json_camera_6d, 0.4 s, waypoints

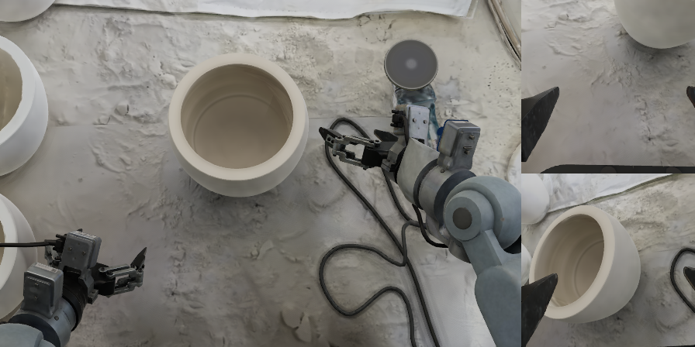R 129 -64 1283, -49 -38 78, 85 1 53, 101. L -217 98 1281, 26 -44 86, 95 25 -16, 101. Camera 1461, 0 -26 -96
{"right": {"position": [0.129, -0.064, 1.283], "rotation": [0.209, -0.924, -0.320, 0.847, 0.007, 0.532], "gripper": 0.101}, "left": {"position": [-0.217, 0.098, 1.281], "rotation": [0.146, -0.863, -0.483, 0.954, 0.252, -0.163], "gripper": 0.101}}

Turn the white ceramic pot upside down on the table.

{"right": {"position": [0.097, -0.150, 1.350], "rotation": [0.500, -0.820, 0.278, 0.585, 0.557, 0.590], "gripper": 0.101}, "left": {"position": [-0.182, 0.026, 1.339], "rotation": [0.360, -0.824, -0.437, 0.745, 0.536, -0.397], "gripper": 0.101}}
